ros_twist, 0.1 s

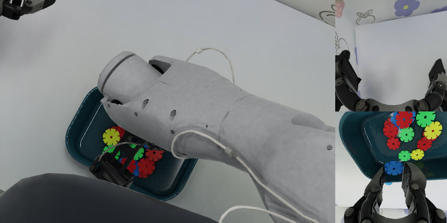R 296 64 107, -13 -8 -99, 33 94 -12, 30. L 460 349 243, 79 -20 -58, -26 -96 -3, 121. Camera 193 -10 1037, 17 7 -98, 37 -93 0

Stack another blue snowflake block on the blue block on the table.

right_twist: {linear: {x: 0.154, y: -0.097, z: -0.016}, angular: {x: 0.08, y: -0.10, z: -0.38}}
right_gripper: {position: 0.023}
left_twist: {linear: {x: 0.000, y: 0.000, z: 0.000}, angular: {x: 0.00, y: 0.00, z: 0.00}}
left_gripper: {position: 0.121}
